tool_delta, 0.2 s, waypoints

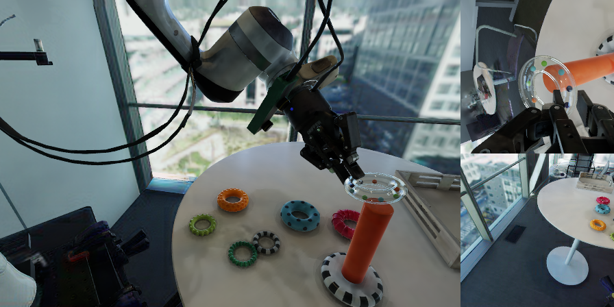R 203 216 326, 42 59 -69, -27 81 52, 21. Camera 432, 0 47 88, 100 0 0

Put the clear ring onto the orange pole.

R502492498500504498479
